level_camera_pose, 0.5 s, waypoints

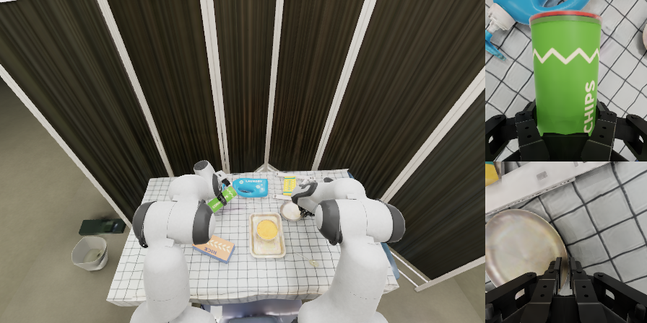R 326 1095 628, -18 98 8, 87 20 -46, 9. L -146 1033 688, 19 98 7, 60 -6 -80, 58. Camera 1127, -2 72 69, 100 2 0
R581774407482598508587520454009 L464758422519598507560494420058

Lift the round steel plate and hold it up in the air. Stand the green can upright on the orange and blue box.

R585757404459589521579546459000 L462740408553583518547489413018
